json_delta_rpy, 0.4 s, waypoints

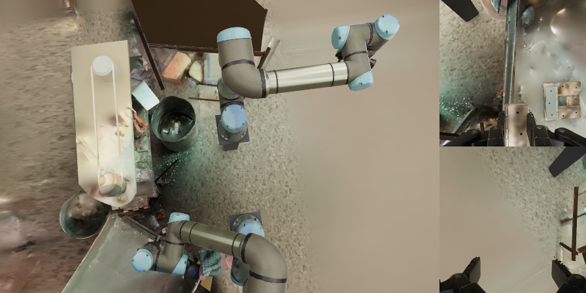R -499 -388 831, 0 0 -100, 82 -58 0, 88. L 431 263 595, 5 -3 -100, 55 84 1, 28. Camera 112 84 2060, -2 -16 -99, -99 13 0

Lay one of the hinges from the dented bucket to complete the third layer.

{"right": {"position": {"x": 0.1, "y": 0.0, "z": -0.1}}, "left": {"position": {"x": 55.1, "y": 94.7, "z": -42.2}, "rotation": {"roll": -1.1, "pitch": -0.7, "yaw": 3.4}, "grip": 0.00}}
